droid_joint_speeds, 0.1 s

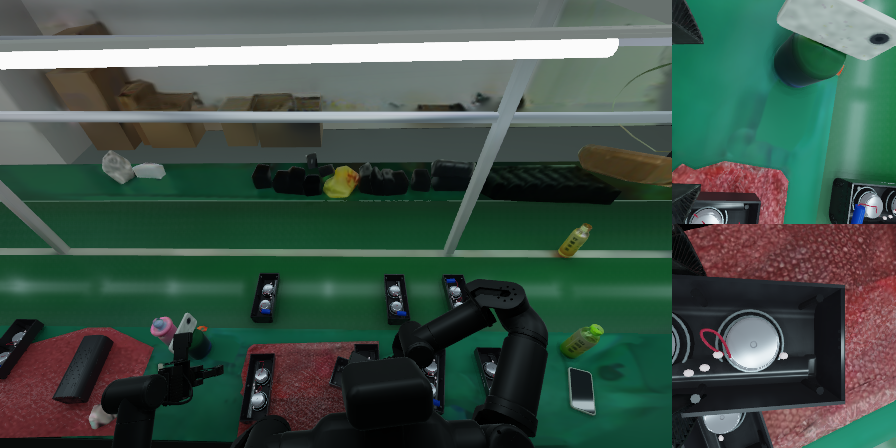R joints 77 -146 -56 -138 -114 32 -39, 237 -11 127, 12 32 -94, 94 -35 0, 92. L joints 42 54 60 -120 91 83 21, 287 528 175, 42 5 -91, 11 -99 0, 108. Camera -75 70 1246, 69 0 -73, -3 -100 -3

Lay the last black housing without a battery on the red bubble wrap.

[0.01, -1.04, -0.34, 0.74, -0.12, 0.26, 0.41, 0.25, 0.00, 0.00, 0.00, 0.00, 0.00, 0.00, 0.00, 0.00]
